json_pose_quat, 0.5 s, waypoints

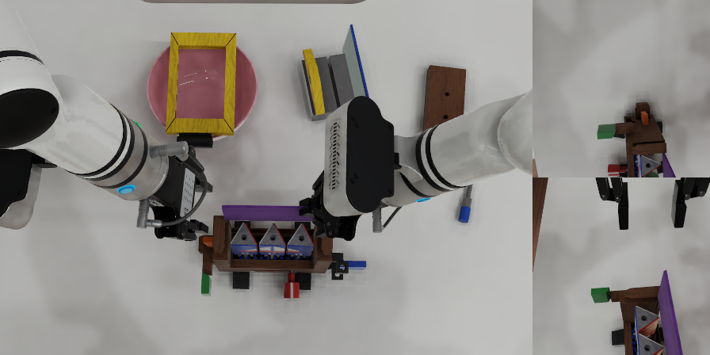R 342 -43 187, 0 50 -86, 100 -1 -1, 2. L 328 76 253, -2 -28 -96, 100 -8 0, 36. Camera 165 5 950, 27 0 -96, 0 -100 0
{"right": {"position": [0.342, -0.043, 0.187], "rotation": [0.187, -0.688, -0.678, -0.181], "gripper": 0.002}, "left": {"position": [0.328, 0.076, 0.253], "rotation": [0.095, 0.727, 0.672, -0.102], "gripper": 0.036}}

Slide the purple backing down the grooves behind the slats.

{"right": {"position": [0.342, -0.044, 0.179], "rotation": [0.185, -0.684, -0.681, -0.183], "gripper": 0.000}, "left": {"gripper": 0.035}}
